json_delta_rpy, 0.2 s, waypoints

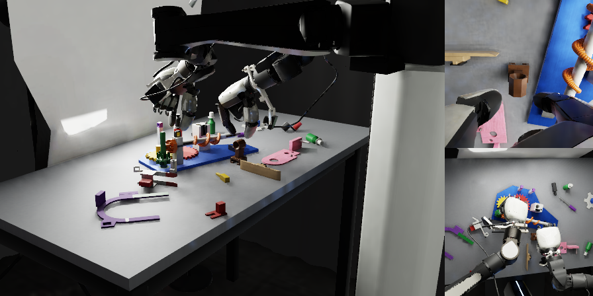R 364 -20 89, -2 1 -100, 100 0 -2, 35, tips -12 -103 80, -12 -41 86, -23 -74 14, -41 -74 7, -58 -73 -5. L 466 123 122, -7 -8 -99, 98 -20 -5, 39, tips 12 -104 79, 13 -40 79, 18 -72 14, 35 -73 4, 53 -71 -3. Camera -527 1046 492, 64 -71 -31, -74 -67 0

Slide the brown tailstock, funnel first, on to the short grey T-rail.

{"right": {"position": {"x": -5.2, "y": 3.5, "z": -14.5}, "rotation": {"roll": -0.6, "pitch": -0.3, "yaw": 0.9}, "grip": 0.43, "thumb": {"thumb_x": -0.1, "thumb_y": 0.4, "thumb_z": -0.1}, "index": {"index_x": -0.1, "index_y": -0.4, "index_z": -0.1}}, "left": {"position": {"x": 0.1, "y": -0.1, "z": -0.2}, "rotation": {"roll": 0.0, "pitch": -0.1, "yaw": -0.2}, "grip": 0.41, "thumb": {"thumb_x": 0.1, "thumb_y": 0.8, "thumb_z": -0.1}, "index": {"index_x": 0.1, "index_y": -0.8, "index_z": -0.2}, "ring": {"ring_x": 0.0, "ring_y": 0.0, "ring_z": -0.1}}}
